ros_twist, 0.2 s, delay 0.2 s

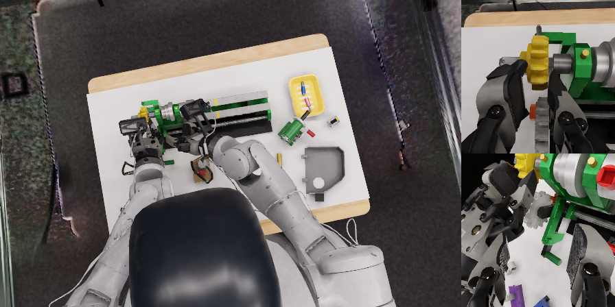R 410 50 158, 50 68 -54, 31 -72 -62, 58. L 466 131 128, 87 2 -48, 1 -100 -2, 17. Camera 155 -49 1361, 14 -3 -99, -20 -98 0

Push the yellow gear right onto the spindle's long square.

right_twist: {linear: {x: 0.000, y: 0.000, z: 0.000}, angular: {x: 0.00, y: 0.00, z: 0.00}}
right_gripper: {position: 0.058}
left_twist: {linear: {x: -0.001, y: -0.011, z: 0.000}, angular: {x: 0.00, y: 0.00, z: 0.00}}
left_gripper: {position: 0.000}
